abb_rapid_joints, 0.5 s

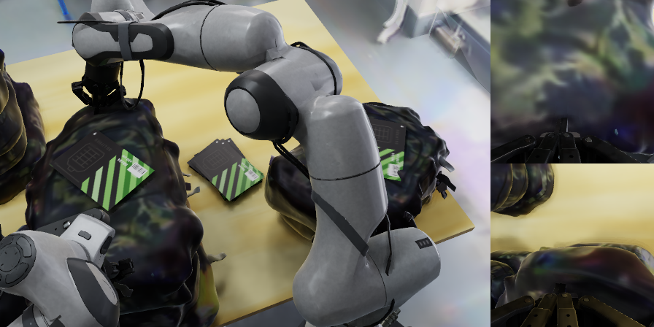R joints -24 40 28 -79 5 120 22, 749 -208 359, 9 37 -93, -45 -81 -37, 0. L joints -23 -26 -6 -160 -27 147 21, 359 24 368, 14 -32 -94, -50 -84 21, 0. Camera -77 119 1252, 41 -43 -81, -72 -69 0
T_ROB_R: MoveAbsJ [-23.7,40.0,28.1,-78.9,5.2,120.0,22.2], vmax, fine, tool0;
T_ROB_R: g_MoveTo 0.1;
T_ROB_L: MoveAbsJ [-23.3,-25.9,-5.5,-159.9,-27.4,146.9,21.1], vmax, fine, tool0;
T_ROB_L: g_MoveTo 0.0;

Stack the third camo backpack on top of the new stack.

T_ROB_R: MoveAbsJ [-34.7,28.5,30.4,-95.0,12.3,120.8,17.4], vmax, fine, tool0;
T_ROB_R: g_MoveTo 0.2;
T_ROB_L: MoveAbsJ [-26.0,-18.2,-7.2,-150.5,-27.8,147.0,22.8], vmax, fine, tool0;
T_ROB_L: g_MoveTo 0.1;
